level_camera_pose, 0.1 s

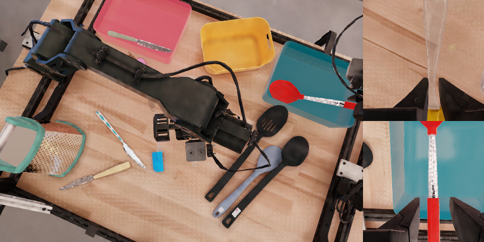R 424 547 161, 0 100 -1, 33 0 94, 24. L 30 591 77, 3 100 -2, -100 3 -7, 8. Camera 700, 0 99 17, 100 0 0
R606637290500600499533500594024 L508648269503600498400503493008

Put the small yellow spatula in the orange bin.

R606637290500600499533501594025 L508648269504600498400504494000
